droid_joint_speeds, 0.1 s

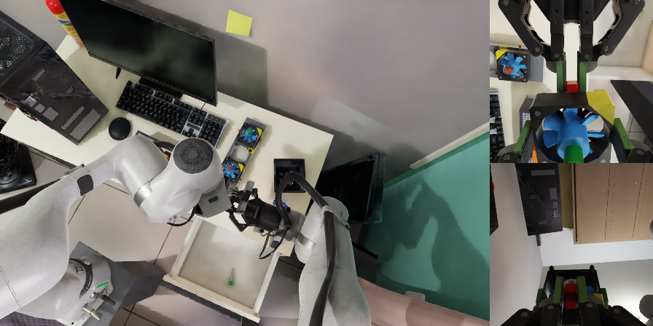R joints -3 20 8 -137 87 87 26, 408 2 240, -14 99 8, -99 -14 1, 12. L joints 14 -14 -45 -131 -12 120 58, 402 37 279, -1 1 -100, -99 -17 0, 73. Camera 294 -122 1147, 26 13 -96, 47 -88 1

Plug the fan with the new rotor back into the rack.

[0.01, 0.01, 0.05, -0.01, 0.05, 0.04, -0.02, 1.00, 0.00, 0.00, 0.00, 0.00, 0.00, 0.00, 0.00, 0.62]
